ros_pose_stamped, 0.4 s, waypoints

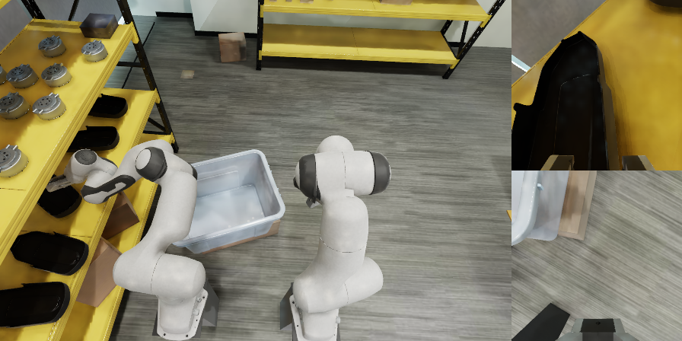R 422 -321 434, 0 0 -100, 51 -86 0, 0. L 412 822 492, 1 64 -77, 73 -52 -43, 31. Camera -164 -13 1559, 55 1 -84, 5 -100 2
right_pose: {position: {x: 0.4224, y: -0.3206, z: 0.4343}, orientation: {x: -0.965, y: -0.264, z: 0.001, w: 0.001}}
right_gripper: {position: 0.0000}
left_pose: {position: {x: 0.4122, y: 0.8223, z: 0.4920}, orientation: {x: -0.862, y: -0.375, z: -0.139, w: 0.313}}
left_gripper: {position: 0.0314}

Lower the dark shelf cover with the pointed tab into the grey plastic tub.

right_pose: {position: {x: 0.4224, y: -0.3205, z: 0.4346}, orientation: {x: -0.965, y: -0.263, z: 0.001, w: 0.000}}
right_gripper: {position: 0.0004}
left_pose: {position: {x: 0.4166, y: 0.8398, z: 0.4564}, orientation: {x: -0.868, y: -0.392, z: -0.079, w: 0.294}}
left_gripper: {position: 0.0337}
